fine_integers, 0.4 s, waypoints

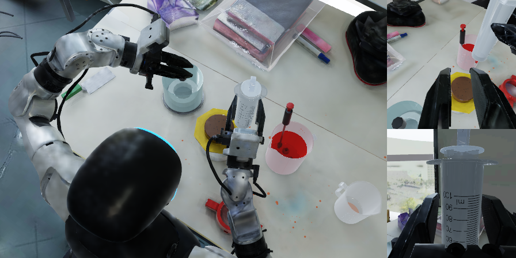R 318 -46 261, 88 33 35, 35 -94 -1, 38. L 318 91 269, 44 -82 -38, -87 -49 6, 15. Camera -79 -151 927, 39 22 -89, 50 -87 0
31822,-4570,26102,-16145,-2840,-23197,3806,31840,9051,26892,19230,-10693,12490,1549

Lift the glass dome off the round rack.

31848,-15509,26867,-16581,-2530,-23085,0,33923,14094,20663,19567,-9604,14618,3358
